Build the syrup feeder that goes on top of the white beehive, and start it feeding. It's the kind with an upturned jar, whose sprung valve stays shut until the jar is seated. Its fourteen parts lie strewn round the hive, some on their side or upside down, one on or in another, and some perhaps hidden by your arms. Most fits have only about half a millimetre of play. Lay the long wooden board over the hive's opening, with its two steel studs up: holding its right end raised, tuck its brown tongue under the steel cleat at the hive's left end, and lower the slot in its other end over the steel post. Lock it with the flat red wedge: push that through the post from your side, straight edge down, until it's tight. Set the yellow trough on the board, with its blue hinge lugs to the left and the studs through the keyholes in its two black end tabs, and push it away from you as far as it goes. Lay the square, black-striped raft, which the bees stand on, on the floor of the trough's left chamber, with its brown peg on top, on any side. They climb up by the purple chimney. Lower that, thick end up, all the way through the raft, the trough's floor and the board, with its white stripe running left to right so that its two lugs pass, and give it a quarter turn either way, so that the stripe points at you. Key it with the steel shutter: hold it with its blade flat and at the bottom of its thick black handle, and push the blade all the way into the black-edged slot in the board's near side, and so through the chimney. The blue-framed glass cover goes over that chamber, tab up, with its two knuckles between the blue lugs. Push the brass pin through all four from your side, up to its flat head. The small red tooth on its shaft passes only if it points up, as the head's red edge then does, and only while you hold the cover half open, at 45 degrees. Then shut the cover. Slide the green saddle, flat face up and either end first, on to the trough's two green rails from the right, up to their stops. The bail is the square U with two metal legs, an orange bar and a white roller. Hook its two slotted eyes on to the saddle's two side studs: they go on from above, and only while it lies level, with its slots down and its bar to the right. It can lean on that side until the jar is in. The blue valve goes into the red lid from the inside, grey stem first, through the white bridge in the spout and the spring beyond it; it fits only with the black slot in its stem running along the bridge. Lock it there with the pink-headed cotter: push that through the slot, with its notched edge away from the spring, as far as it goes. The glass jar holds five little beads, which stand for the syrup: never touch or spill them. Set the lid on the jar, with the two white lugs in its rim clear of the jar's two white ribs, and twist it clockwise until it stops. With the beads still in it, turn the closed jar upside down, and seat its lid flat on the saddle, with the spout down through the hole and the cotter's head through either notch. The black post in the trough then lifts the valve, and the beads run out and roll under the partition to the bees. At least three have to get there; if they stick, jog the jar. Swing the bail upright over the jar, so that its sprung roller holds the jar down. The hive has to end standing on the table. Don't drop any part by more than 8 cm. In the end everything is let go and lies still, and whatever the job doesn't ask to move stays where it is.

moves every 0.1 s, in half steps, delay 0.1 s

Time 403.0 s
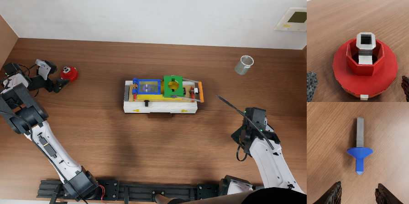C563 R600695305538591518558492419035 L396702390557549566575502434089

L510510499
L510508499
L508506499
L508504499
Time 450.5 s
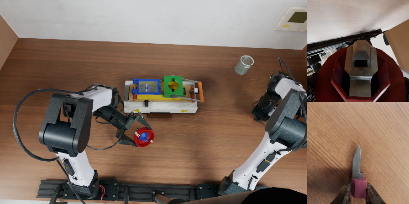C563 R625708335511598484430496428014 L498685307581540456559455567079

R516418533516498493490
R517432535519498491490
R514448529518498493490
R510454525516498493490
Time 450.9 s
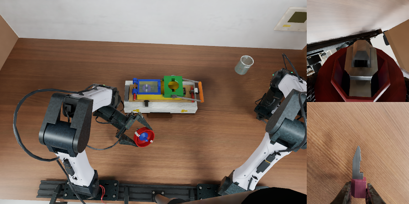C563 R625703335510598483431494428014 L498685307581540456559455567079

R512454525516500493490
R512454525516500493490
R510458523514500493490
R505474516510500495490
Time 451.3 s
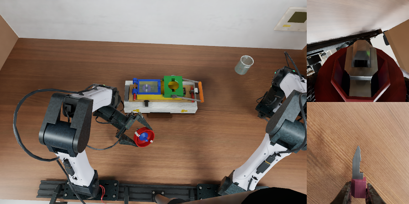C563 R626699337512598487431499428014 L498685307581540456559455567079

R500492506
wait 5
R498502498
R498502498
R498502498
hold
hold
R482486503498484506490 L503496484511506487490
R465470509497468512490 L508490467520512476490
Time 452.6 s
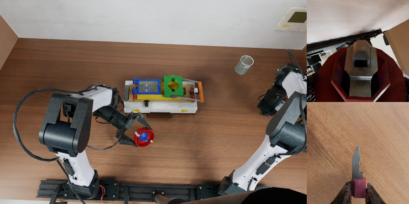C563 R626697338513599490431501428014 L498685307581540456559454567079

R453454515499456516490 L510488451528516468490
R448440532505448516490 L512488441529518462490
R446440536509444515490 L511492455520514470490
R446448532509444515490 L508494471511508481490
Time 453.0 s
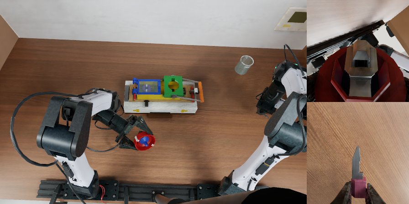C563 R619691338506599488446493416014 L498683302582535455556438555079

R444456528507444518490 L505498484503502490490
R444460524507444518490 L503500482498500494490
R444462526509442517490 L503500482496500496490
R443464522509442519490 L503500482
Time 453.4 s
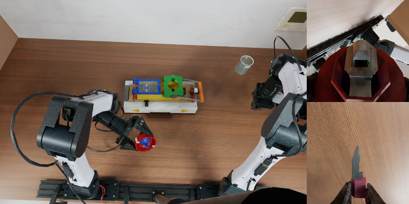C563 R611686341499599489470489405013 L499682301583533455554433550079

R441464522509442519490 L503500488
R441466520509444519490 L502500494
R439466520511444519490
R439468518513444519490
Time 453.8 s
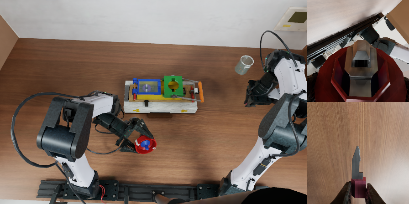C563 R602682342492599489498489401013 L499682299583531455553433552079

R439468516513442519490
R439468514514442521490
R439470512514444521490
R439472512516444521490
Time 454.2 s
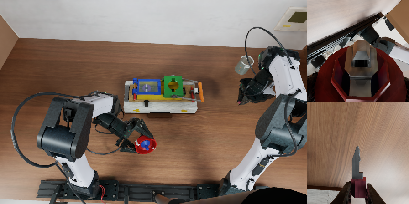C563 R595680342486598488522492403013 L499682299583531455553433552079

R439474510516444521490
R436474509516444523490
R436476507516444523490
R436476507518444523490
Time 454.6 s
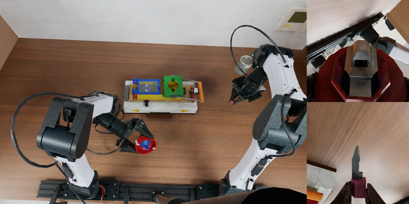C563 R586677342479597487547498412013 L499682299583531455553433552079

R436476505518444525490
R436478501518444525490
R436480499518446525490
R436482497518446527490
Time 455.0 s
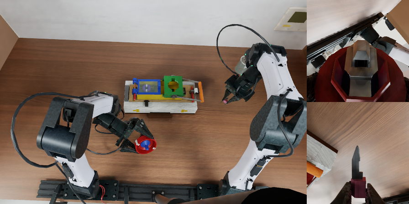C563 R578676342472595486568509427013 L499682299583531455553433552079

R452486495512460521490
R455492493509464519490
R457494491509466519490
R455494491509466519490
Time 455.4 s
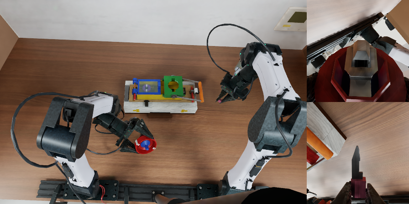C563 R571674342466593485580520444013 L499682299583531455553433552079

R463496491507474516490
R467496488505478514490
R469498488505480514490
R467498488505478514490
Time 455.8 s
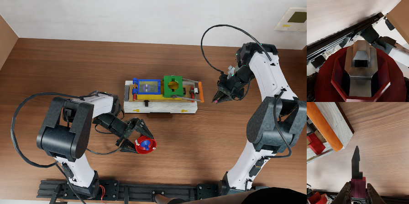C563 R567674341463592484586527457013 L499682299583531455553433552079

R467498488505478514490
R467498490505478514490
R469496490505482514490
R475496492503486512490
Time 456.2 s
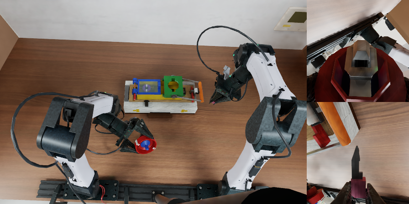C563 R564674340461591483588531464013 L499682299583531455553433552079

R481498491503492508490
R483498493500494506490
R485498493500496506490
R486498495500496506490
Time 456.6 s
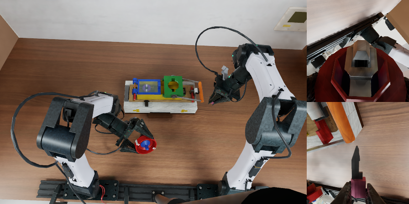C563 R563674340460590482589533468013 L499682299583531455553433552079

R486498495500496506490
R488498497500496506490
R492498499
R496498498
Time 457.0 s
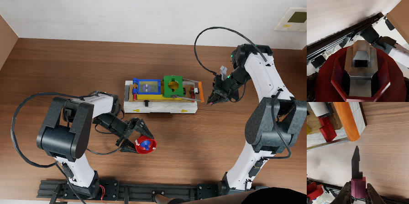C563 R561673340458589482589535470013 L499682299583531455553433552079

hold
hold
hold
R483502493504486506490
R467502488509472513490
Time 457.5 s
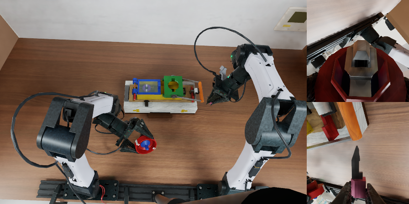C563 R561673339457589482588536471013 L499682299583531455553433552079

R455504485513462519490
R451504488518456523490
R451504488520456525490
R451504488522454526490
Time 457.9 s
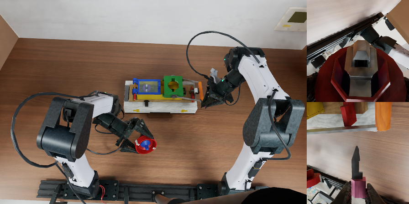C563 R554674336453585476588545489013 L499682299583531455553433552079

R453506487522454528490
R453508487524454528490
R451510488524456528490
R451510486524456530490
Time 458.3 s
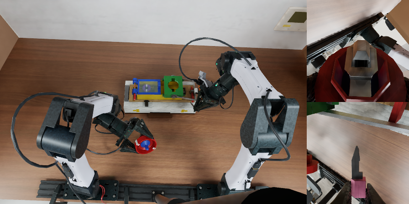C563 R547675333449581473583555510013 L499682299583531455553433552079

R453510483524456530490
R453512481524456532490
R453514481524458532490
R453514481525458534490
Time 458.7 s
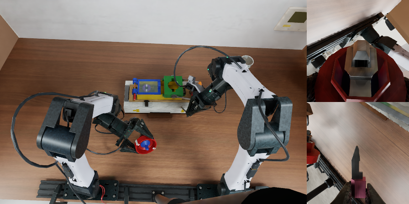C563 R539678328443576468567565536013 L499682299583531455553433552079

R454516479525460534490
R454520479527460534490
R454522477525460536490
R456524477525460536490
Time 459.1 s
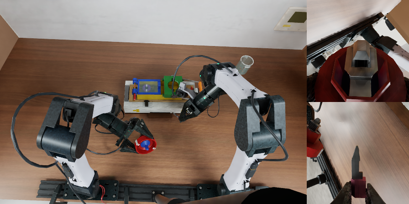C563 R533681324440571464549569554013 L499682299583531455553433552079

R456528477525462536490
R456534475525462536490
R458538473523464536490
R460542473521464539490
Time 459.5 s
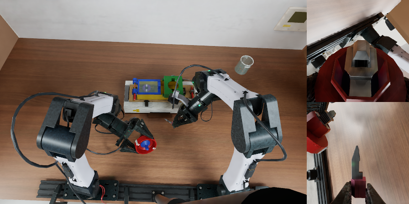C563 R525685319435565460521565573013 L499682299583531455553433552079

R462550471519466539490
R462558471517466539490
R462566469517468537490
R466566472517470535490
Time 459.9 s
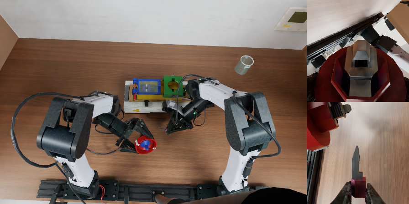C563 R519691315432558456495556582013 L499682299583531455553433552079

R474556474510478527490
R467554462500478522490
R462556453493480517490
R458560447489480511490
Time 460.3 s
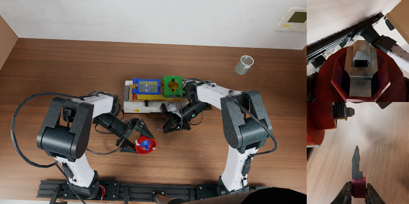C563 R517693316427555459480541589013 L499682299583531455553433552079

R460560443482482505490
R460556441478482500490
R455554439476482498490
R453552439476482496490
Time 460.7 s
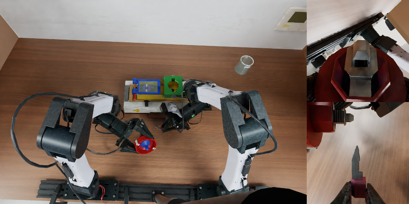C563 R515692317424552461477534591013 L499682299583531455553433552079

R449548440476482496490
R445546440478482496490
R445544440477482494490
R449544440477482494490
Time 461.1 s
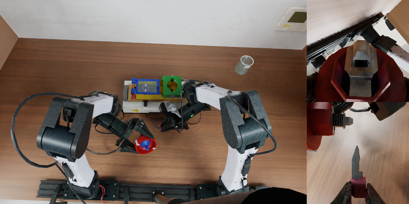C563 R514692317424551461476534591013 L499682299583531455553433552079

R456542441477482494490
R460542443477484494490
R462542447479484493490
R462542447479484493490
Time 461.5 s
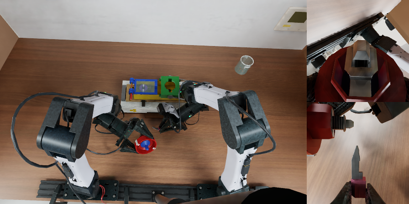C563 R512693317424551460476535591013 L499682299583531455553433552079

R462542445480484495490
R464542446480484495490
R468542446479484493490
R470542448479484493490
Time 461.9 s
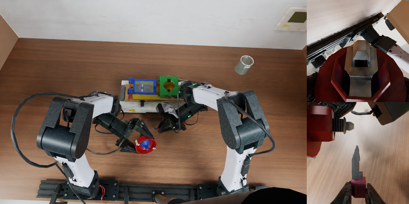C563 R511693317424551460475535590013 L499682299583531455553433552079

R470542450481484493490
R470542450481484493490
R472542452481486493490
R477542454481486493490
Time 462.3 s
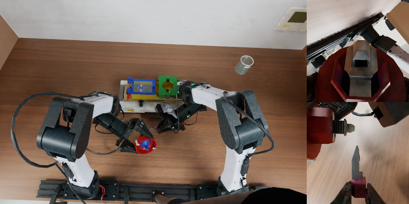C563 R510693316424551459474535590013 L499682299583531455553433552079

R481542455481488493490
R483542455481488493490
R483542455481488493490
R483542455481488493490
R483542455481488493490
R483542455481488493490
R483542455481488493490
R483542455481488493490
R483542455481488493490
R483542455481488493490
R500500500500500500490
hold
R506508498
R506508498
R510498499 L499498490508504493490
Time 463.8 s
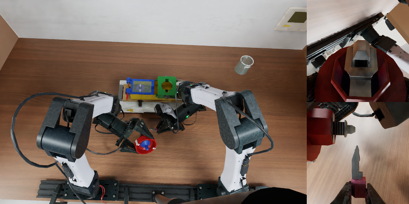C563 R510693316424550458473534590013 L499682299583531455553433552079

R516488499 L500498478513508487490
R520478501 L500496470521512482490
R523470512 L500494468524514478490
R527466510510504497490 L500490468526514474490
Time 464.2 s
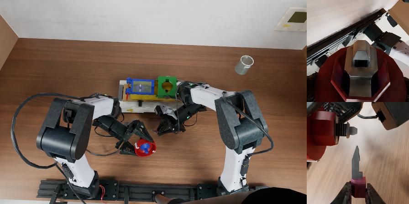C563 R511691313426549455472538588013 L499683295583530453553428546079

R531464506514508493490 L502490468526514474490
R533472488519512485490 L503490480520508478490
R532484476520514478490 L503490492515504485490
R526506476516516475490 L504492500507500489490
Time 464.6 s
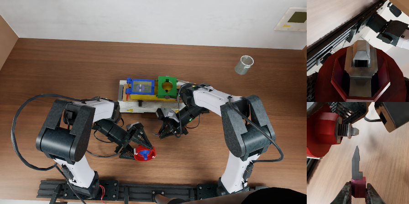C563 R512688308428553456472536589013 L499682291582528450549420534079

R521522486510518475490 L504494500503500492490
R520524501507518479490 L504494500502498494490
R517520507505518482490 L502494500
R513512511507518485490 L502496500
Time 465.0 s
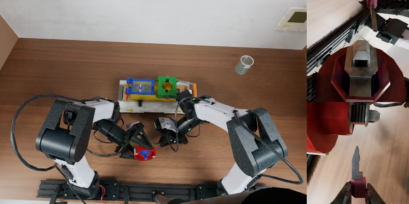C563 R513693302433562460477534591013 L499682291582527450546417532079

R511508513507516489490
R511506515507516489490
R512500521508516493490
R508490525508514495490
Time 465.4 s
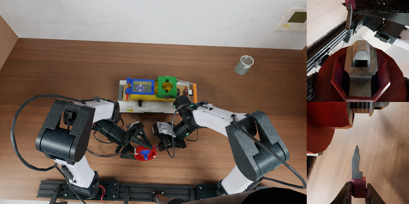C563 R512696299435566461480534592013 L499681291583526451545417532079

R504484530508514497490
R498480532510512499490
R498478534510512499490
R503478536510512499490
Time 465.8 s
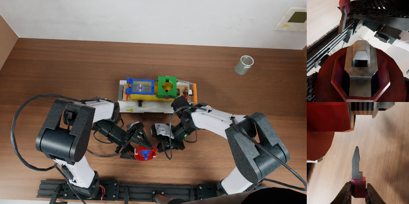C563 R511697298437567461481535592013 L499681291583526451545417532079

R505480540510512501490
R507478542512512501490
R507478542512512503490
R507478542512512503490
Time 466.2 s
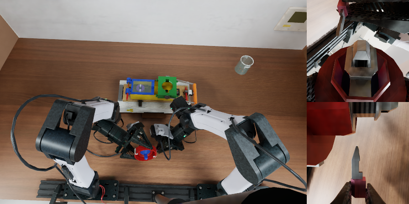C563 R511697297437567461482536591013 L499681291583526451545417532079

R507478542512510503490
R505482536510510503490
R504488530508508501490
R503492518506504500490
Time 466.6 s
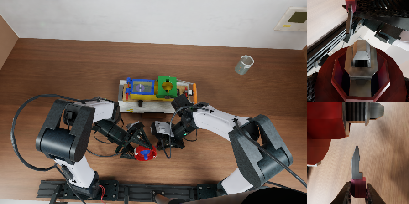C563 R511695300435568465484533593013 L499681291583526451545417532079

R501496510
R500498506
hold
hold
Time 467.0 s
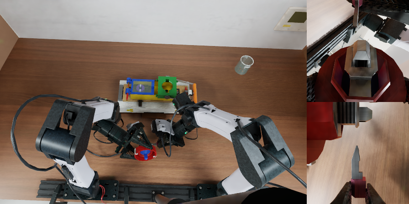C563 R511694302435569468486531594013 L499681291583526451545417532079

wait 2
R496496500
R494492502
R490490503
R488490503
R490494499
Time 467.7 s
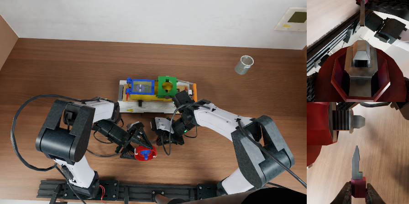C563 R510693304434569469486529595013 L499681291583526451545417532079

R490496497
R490498495
R485496493
R487498491
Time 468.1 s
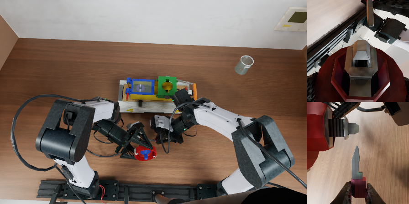C563 R509692305434569470487529595013 L499681291583526451545417532079

R491502489
R495504488
R495504488
R495504488
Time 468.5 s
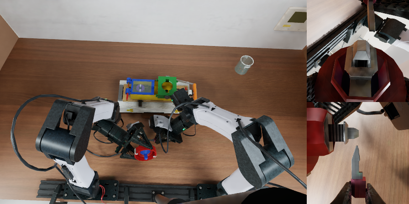C563 R509691305434569470487529595013 L499681291583526451545417532079

R495504488
R497504492
R500502494
R500502496
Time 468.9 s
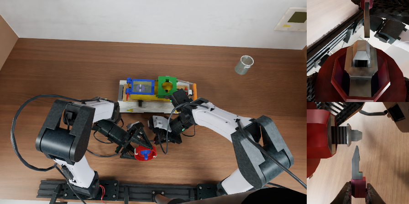C563 R508691304434569469486529595013 L499681291583526451545417532079

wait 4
R500502496498502500490
R498502494
R499502492496502500490
R501504492
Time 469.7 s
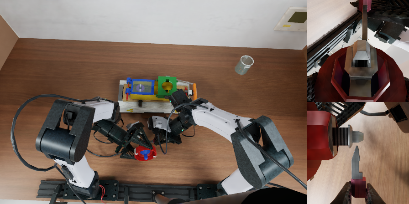C563 R508691304435569469487530594013 L499681291583526451545417532079

R502502494
R502504494
R502504494
R502504494
R502502494
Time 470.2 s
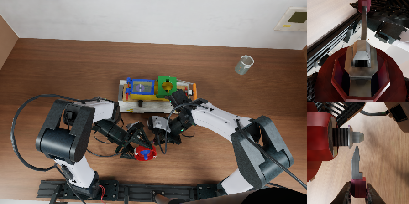C563 R508691304435569469487531594013 L499681291583526451545417532079

R502502496
hold
hold
hold
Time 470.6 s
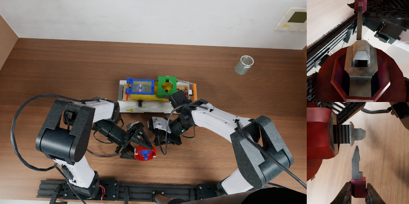C563 R508692303435569468487532594013 L499681291583526451545417532079

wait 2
R498498500
hold
R498496500
R496496500
R496496500
R494496500
R494494502
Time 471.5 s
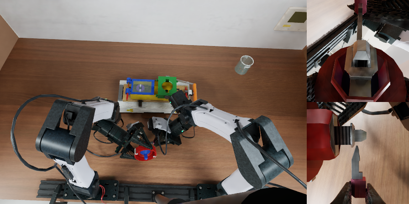C563 R508692303434568468487532594013 L499681291583526451545417532079

R494494502
R494494504
R492494505
R492494505
R494494504
R494494506
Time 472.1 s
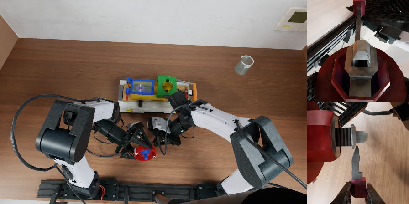C563 R507692302435568468487532594013 L499681291583526451545417532079

R494494506
R494494506
R494494506
R494494506
R496494504
R498498502
